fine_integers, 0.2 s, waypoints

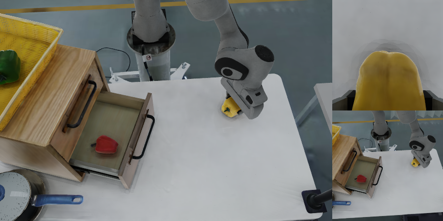R 456 310 43, 7 -16 -98, 92 40 0, 62. Camera 981 12 997, -48 2 -88, 9 100 -2
45612,30990,4251,16352,25002,-1394,6215

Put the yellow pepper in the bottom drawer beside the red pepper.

45361,31179,5136,16281,25140,-1439,5822
